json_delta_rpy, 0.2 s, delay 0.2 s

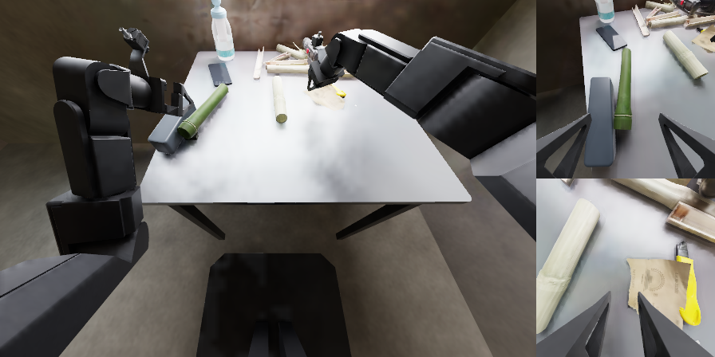R 803 -143 60, 43 20 -88, 44 -90 0, 37. L 603 272 138, 72 -19 -67, -25 -97 0, 99. Base. Camera 218 24 396, 50 0 -86, 0 -100 0

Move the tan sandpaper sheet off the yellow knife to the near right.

{"right": {"position": {"x": 0.8, "y": -3.8, "z": -1.8}, "rotation": {"roll": -0.1, "pitch": 0.2, "yaw": -0.3}, "grip": 0.38}}
